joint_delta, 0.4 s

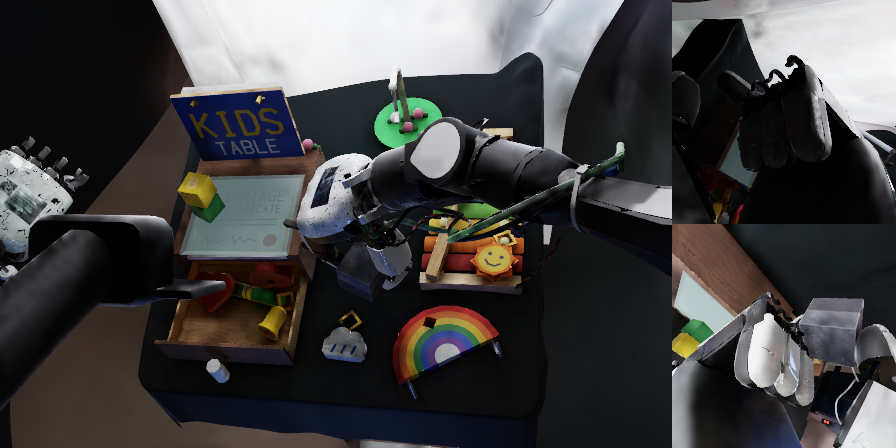R joints -18 -71 64 -130 26 51, 376 -23 59, -27 0 -96, -40 -91 11, 46, tips 11 102 76, 11 31 82, 17 73 10, 36 72 1, 51 71 -11. L joints 89 -31 44 158 83 -79, 412 369 142, 38 -2 -92, 80 -48 35, 17, tips 39 -92 72, 37 -48 74, 22 -73 14, 35 -72 0, 48 -70 -14. Camera -5 -194 724, 53 26 -80, 14 -97 -22

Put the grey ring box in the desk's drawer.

R524566275376453611454t500500500 L500500500500500500505t500500500i500499500
